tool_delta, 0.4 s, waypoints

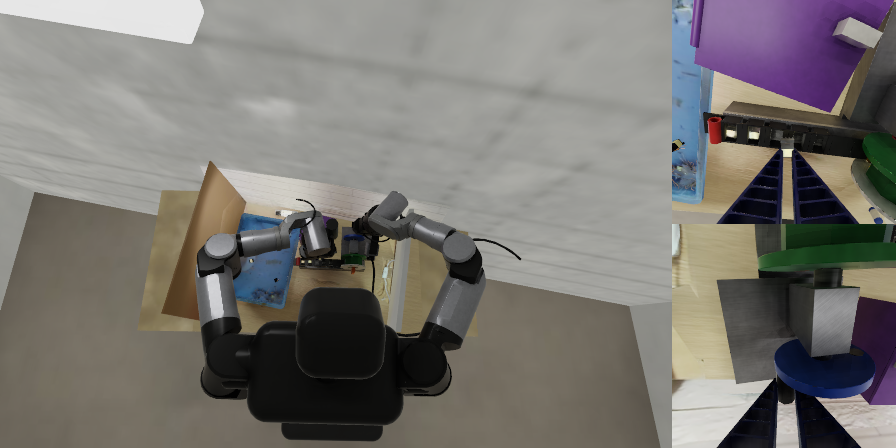R 108 1272 364, -17 99 0, -99 -17 4, 17. L -49 1269 268, 1 100 -1, 99 -1 11, 10. Camera 1362, 1 95 30, 100 -1 0

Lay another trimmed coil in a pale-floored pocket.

R500499499500500500483 L491523505501501511490
